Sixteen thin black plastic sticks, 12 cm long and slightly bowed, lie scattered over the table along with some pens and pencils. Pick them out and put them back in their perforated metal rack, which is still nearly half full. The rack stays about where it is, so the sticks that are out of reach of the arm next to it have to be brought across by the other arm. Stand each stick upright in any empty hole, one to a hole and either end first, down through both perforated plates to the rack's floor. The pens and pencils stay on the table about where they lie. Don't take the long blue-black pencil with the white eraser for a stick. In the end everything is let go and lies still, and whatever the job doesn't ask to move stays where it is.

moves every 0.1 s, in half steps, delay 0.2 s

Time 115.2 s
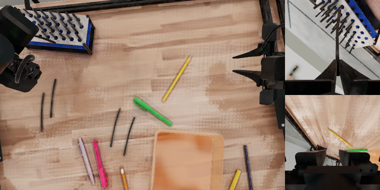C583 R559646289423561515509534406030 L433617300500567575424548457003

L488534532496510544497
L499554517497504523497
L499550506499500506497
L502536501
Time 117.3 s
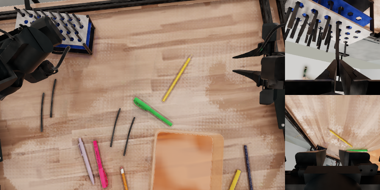C583 R559646289423561515509534406030 L429636308482562576408515465003

L506548502495500511497
L506534502497500507497
L502516501
L503504499
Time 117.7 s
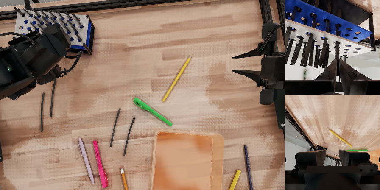C583 R559646289423561515509534406030 L430645308478563575407509465003

hold
hold
L500500500500500500514
L500500500500500500508
L501482498501500498505
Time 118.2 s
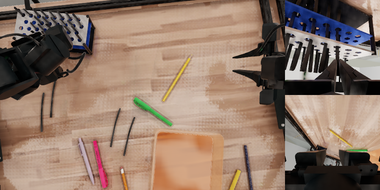C583 R559646289423561515509534406030 L430646308477563574407508465004

L502466496
L498446480512488483500
L494434463520474467500
L498462454521462450511
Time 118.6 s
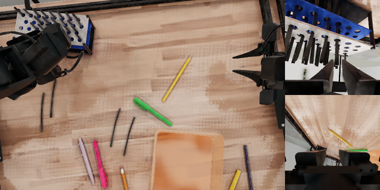C583 R559646289423561515509534406030 L430642307478562575407510464011

L505496452520458443511
L509524449518458438507
L509532449516458437500
L507538449513460438500
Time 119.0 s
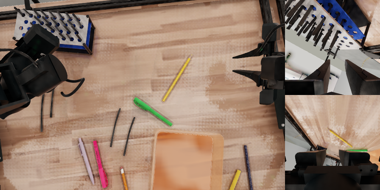C583 R559646289423561515509534406030 L430636298478559578429545446021

L506538450513458438500
L506538450513458438500
L508538451513460438500
L506538450514460436500
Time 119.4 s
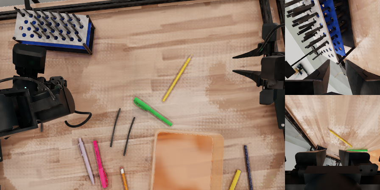C583 R559646289423561515509534406030 L432643288481560578473573437021

L506538450512460436500
L502538451510460437500
L503534451508460436500
L502536451507460433500
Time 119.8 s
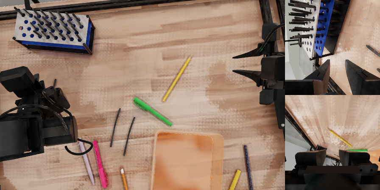C583 R559646289423561515509534406030 L433650278485560579525579444021

L502534451507460433500
L499534452506460435500
L499532452505460433500
L499530452503460432500
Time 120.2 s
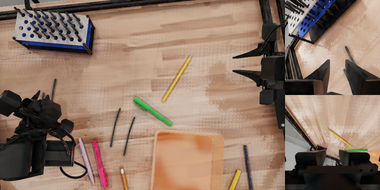C583 R559646289423561515509534406030 L433657269491561578571559462021

L498530454500462433500
L499524462498468445500
L498520469498472454500
L498512480497482471500
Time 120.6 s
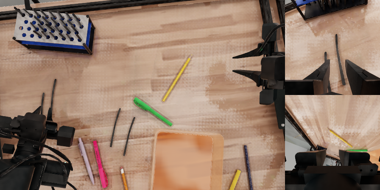C583 R559646289423561515509534406030 L433663260498563578597519487021

L499508487500488480500
L500504496499496493500
hold
hold
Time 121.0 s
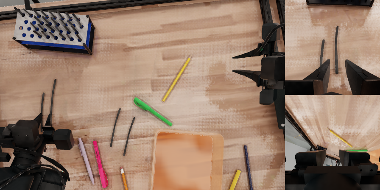C583 R559646289423561515509534406030 L432665256502563577600500498021

hold
hold
hold
L501512503
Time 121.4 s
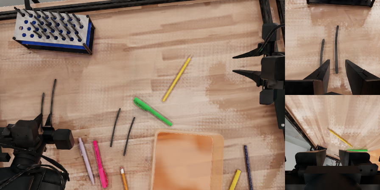C583 R559646289423561515509534406030 L432665256502563577600500498021

L499524508500498500500
L501532507
L500534504
L498526504
L501520503
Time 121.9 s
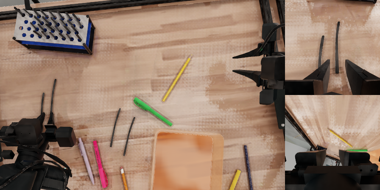C583 R559646289423561515509534406030 L433670257501564577600499499021

L501510503500500500478
L499504502502500501478
L500502500500500500489
hold
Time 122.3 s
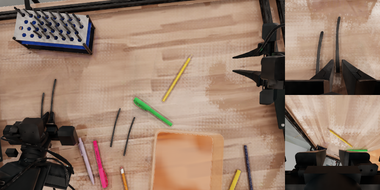C583 R559646289423561515509534406030 L433673257501563577600499499007

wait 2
L500490511500490500497
L501478524498480499497
L505454550491454492497
L504434571484434487497
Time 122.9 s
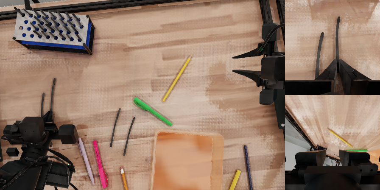C583 R559646289423561515509534406030 L433672259498564577600499503003

L500424582473420476497
L496424581468416467497
L493424577467418455497
L494420576467420451497
